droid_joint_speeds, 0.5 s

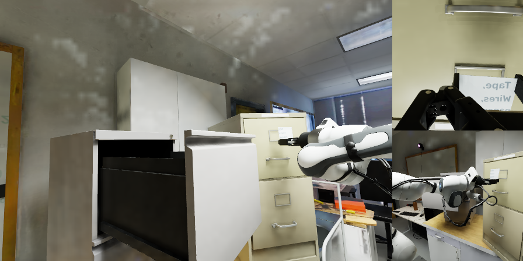R joints -4 -31 -32 -138 2 202 -18, 447 -397 67, 85 -53 0, 53 85 0, 69. Camera 130 442 73, 75 -66 8, -66 -75 -4

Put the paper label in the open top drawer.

[-0.27, -0.19, 0.37, 0.05, 0.07, -0.54, 0.00, 0.67]
